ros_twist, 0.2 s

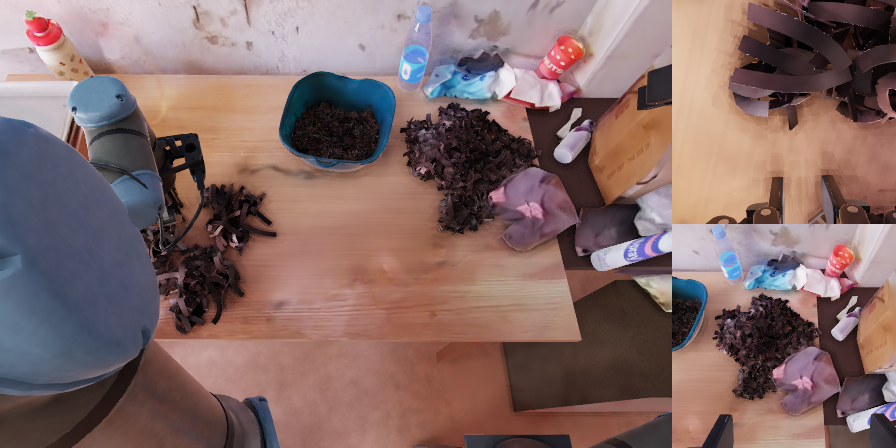R 373 -324 433, 51 1 -86, 1 -100 0, 88. L 464 315 19, 0 -1 -100, -95 -31 0, 28. Camera 86 13 753, 43 0 -90, 0 -100 0

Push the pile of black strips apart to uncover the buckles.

right_twist: {linear: {x: 0.000, y: 0.000, z: 0.000}, angular: {x: 0.00, y: 0.00, z: 0.00}}
right_gripper: {position: 0.088}
left_twist: {linear: {x: -0.062, y: 0.037, z: 0.000}, angular: {x: 0.00, y: 0.00, z: 0.00}}
left_gripper: {position: 0.028}
